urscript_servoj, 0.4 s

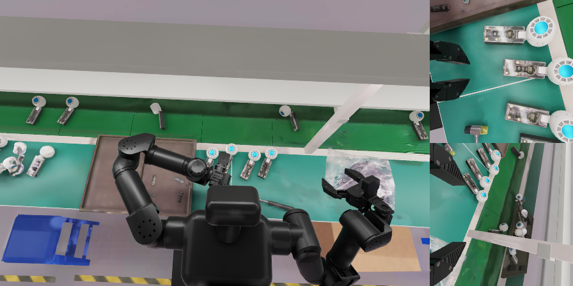R joints 26 -21 -75 -153 0 73 97, 265 -445 270, 73 34 -59, 40 -91 -2, 108. L joints -89 35 -110 -135 159 1 78, 235 17 73, -1 0 -100, -28 -96 0, 31. Camera -33 44 1276, 39 0 -92, 3 -100 1
servoj([0.4588, -0.3622, -1.3079, -2.6661, 0.0063, 1.2745, 1.6849]) # right
rq_move(0) # right
servoj([-1.5468, 0.6090, -1.9132, -2.3588, 2.7674, 0.0253, 1.3543]) # left
rq_move(182) # left

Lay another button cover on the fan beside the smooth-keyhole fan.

servoj([-1.5888, 0.6880, -1.9862, -2.4539, 2.7296, -0.0141, 1.3282]) # left
rq_move(178) # left
